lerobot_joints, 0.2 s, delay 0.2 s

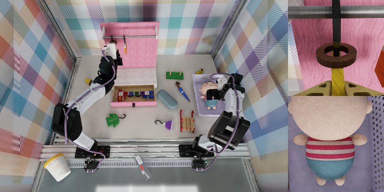R joints -28 81 61 -44 -5 -26, 299 -454 139, 41 -13 -90, -7 -99 12, 92. L joints -24 90 68 23 -25 1, 484 166 347, 100 1 0, 1 -100 0, 10. Camera -161 1 954, 50 0 -87, -1 -100 -1
{"right_j1.pos": -28.5, "right_j2.pos": 81.4, "right_j3.pos": 61.3, "right_j4.pos": -44.4, "right_j5.pos": -5.3, "right_j6.pos": -25.8, "right_grip.pos": 99, "left_j1.pos": -23.8, "left_j2.pos": 90.4, "left_j3.pos": 68.2, "left_j4.pos": 22.5, "left_j5.pos": -24.5, "left_j6.pos": 0.8, "left_grip.pos": 10}

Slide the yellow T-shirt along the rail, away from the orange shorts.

{"right_j1.pos": -28.5, "right_j2.pos": 81.4, "right_j3.pos": 61.3, "right_j4.pos": -44.4, "right_j5.pos": -5.3, "right_j6.pos": -25.8, "right_grip.pos": 100, "left_j1.pos": -22.4, "left_j2.pos": 89.4, "left_j3.pos": 68.8, "left_j4.pos": 20.8, "left_j5.pos": -23.6, "left_j6.pos": 0.8, "left_grip.pos": 0}
